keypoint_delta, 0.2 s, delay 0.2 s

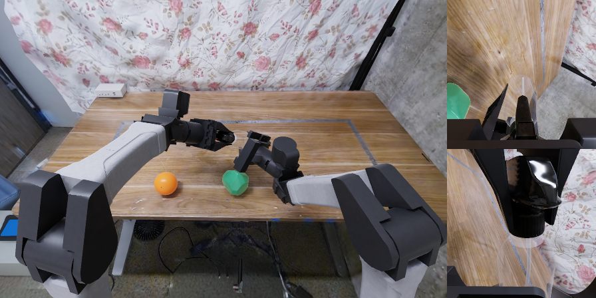R 70 510 514, -63 8 77, 44 -78 44, 56. L 12 440 455, 62 60 51, 18 -74 65, 29. Camera 632, -1 73 68, 100 1 0

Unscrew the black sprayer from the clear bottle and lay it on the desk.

R497494502504479506485511486 L482487488492518489509480514
